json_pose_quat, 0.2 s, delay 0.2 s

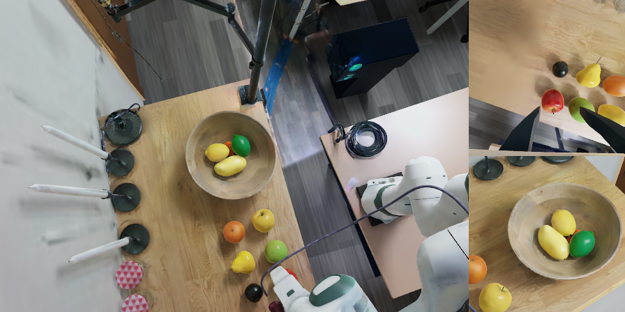R 501 125 143, 2 -4 -100, 27 -96 4, 83. Camera 580 -165 1107, -6 -17 -98, -95 32 0
{"arm": {"position": [0.501, 0.125, 0.143], "rotation": [0.021, 0.990, 0.138, 0.006], "gripper": 0.083}}

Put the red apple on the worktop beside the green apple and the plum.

{"arm": {"position": [0.494, 0.131, 0.180], "rotation": [-0.001, 0.989, 0.149, 0.001], "gripper": 0.085}}
